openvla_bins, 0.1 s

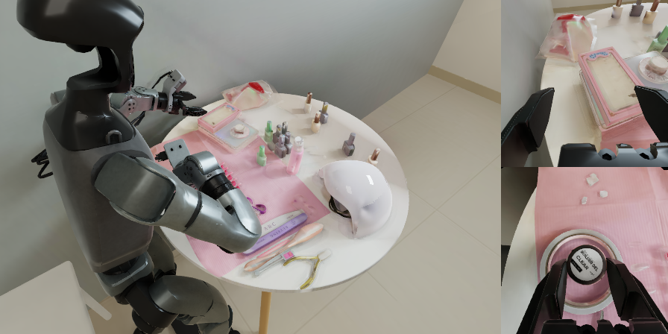R -171 32 771, -27 9 96, 90 -32 28, 36. L -159 -190 902, 80 -4 60, 48 64 -59, 81. Camera 626, 0 -67 -74

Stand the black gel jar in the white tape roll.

128 129 129 128 128 128 92 128 128 128 128 128 128 255
